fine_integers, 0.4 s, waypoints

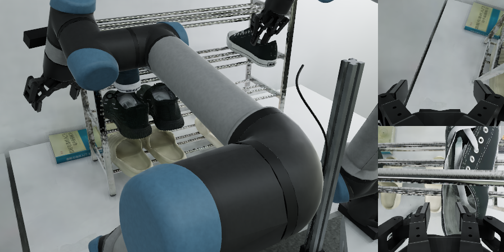R 423 -143 438, 33 18 -93, 9 -98 -16, 34. L 311 493 401, 46 18 -87, 36 -93 0, 85. Camera -544 555 787, 79 -37 -49, -42 -91 0
42274,-14269,43832,-29203,-924,-5062,3373,31143,49292,40132,-28957,-5360,-7703,8481

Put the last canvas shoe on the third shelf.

40858,-15076,48806,-29194,-902,-5076,3387,31130,49292,40133,-28951,-5373,-7715,8500
